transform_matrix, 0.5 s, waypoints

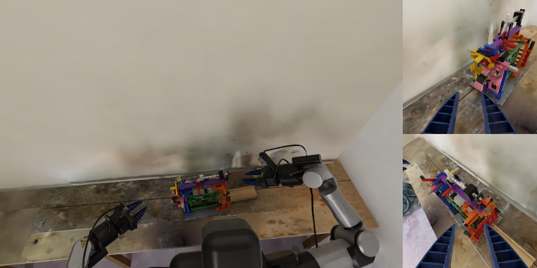R 382 -181 341, 35 75 -56, 77 -57 -29, 40. L 328 304 269, 67 -67 -32, -71 -71 0, 30. Camera -65 41 1203, 65 -4 -76, -9 -100 -3
right matrix: 0.532 0.773 0.346 0.382 0.334 -0.566 0.754 -0.181 0.778 -0.285 -0.559 0.341; gripper: 0.040
left matrix: 0.225 -0.708 0.670 0.328 -0.225 -0.707 -0.671 0.304 0.948 0.000 -0.318 0.269; gripper: 0.030

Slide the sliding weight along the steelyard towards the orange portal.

right matrix: 0.358 0.796 0.489 0.351 0.218 -0.580 0.784 -0.244 0.908 -0.174 -0.381 0.299
left matrix: 0.225 -0.707 0.670 0.328 -0.226 -0.707 -0.670 0.304 0.948 0.000 -0.319 0.269
